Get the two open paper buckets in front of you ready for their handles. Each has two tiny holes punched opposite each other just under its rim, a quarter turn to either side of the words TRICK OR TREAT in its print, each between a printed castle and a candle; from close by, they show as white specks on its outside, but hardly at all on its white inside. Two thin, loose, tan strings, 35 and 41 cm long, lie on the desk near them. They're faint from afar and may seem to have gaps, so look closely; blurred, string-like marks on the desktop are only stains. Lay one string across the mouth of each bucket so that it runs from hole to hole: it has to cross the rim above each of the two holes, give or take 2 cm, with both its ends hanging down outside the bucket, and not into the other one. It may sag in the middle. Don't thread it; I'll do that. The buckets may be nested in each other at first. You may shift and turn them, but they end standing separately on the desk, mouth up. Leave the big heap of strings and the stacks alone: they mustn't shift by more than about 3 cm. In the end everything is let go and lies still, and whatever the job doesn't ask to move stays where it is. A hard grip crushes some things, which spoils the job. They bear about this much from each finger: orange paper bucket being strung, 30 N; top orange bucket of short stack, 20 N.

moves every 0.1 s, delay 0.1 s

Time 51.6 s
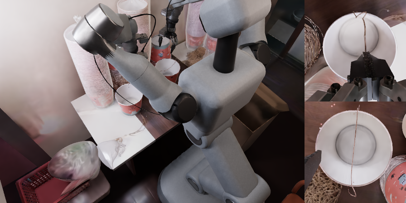C554 R518711497483597481427501568090e605597484 L474709441500600500531500405000e463586365

hold
hold
hold
hold
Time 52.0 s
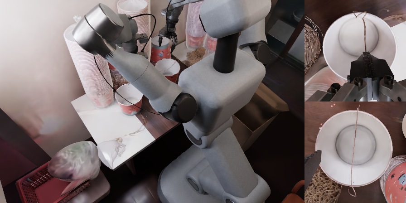C554 R518711497483597481427501568090e605597484 L474709441500600500531500405000e463586365

hold
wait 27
L486503496505501504500
L472507493509501507500
L481506489506500504500
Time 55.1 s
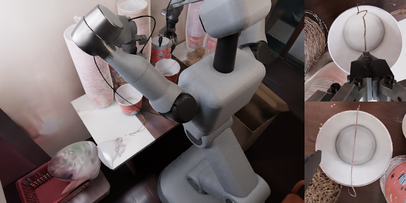C554 R518711497483597481427501568090e605597484 L469710442496600505530506405000e462586362

L482508490506500505500
L473510492509501507500
L483509490505500504500
L484512490506500504500
